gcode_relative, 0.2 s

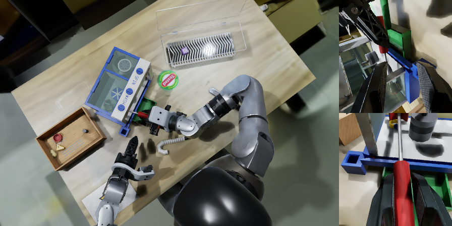R 291 -48 46, 84 35 -41, 39 -92 1, 17. L 251 35 65, 36 -76 -54, -4 57 -82, 31. Camera 149 -13 835, 10 -12 -99, -76 -65 0

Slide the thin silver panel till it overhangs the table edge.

T1 G91 G1 X-12.1 Y-6.8 Z-0.2 A-0.1 B0.0 C1.5 S0.0
T2 G91 G1 X0.0 Y0.0 Z0.0 A0.0 B0.0 C0.0 S32.3
